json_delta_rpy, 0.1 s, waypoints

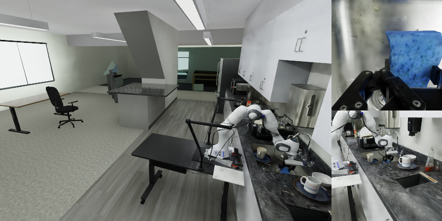R 577 -77 72, -2 2 -100, -100 -9 1, 60. Camera -16 -1718 1137, -34 88 -32, 93 36 0

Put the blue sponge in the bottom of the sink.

{"arm": {"position": {"x": 5.3, "y": 3.1, "z": -36.5}, "rotation": {"roll": -0.9, "pitch": -0.9, "yaw": -0.9}, "grip": 0.23}}
